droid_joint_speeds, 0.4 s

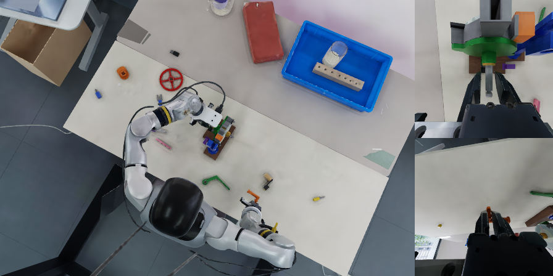R joints 14 -117 52 -57 -77 22 31, 128 -219 50, 43 -1 -90, 17 98 7, 7. L joints -82 42 -79 27 -34 18 -64, 326 39 78, -5 -48 -87, -99 14 -2, 23. Camera 49 -72 1468, 16 7 -98, 40 -91 0

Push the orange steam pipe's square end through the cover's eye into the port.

[-0.15, 0.23, -0.14, 0.07, -0.04, -0.02, -0.11, 1.00, -0.06, 0.19, 0.05, -0.16, -0.07, 0.05, -0.05, 0.72]
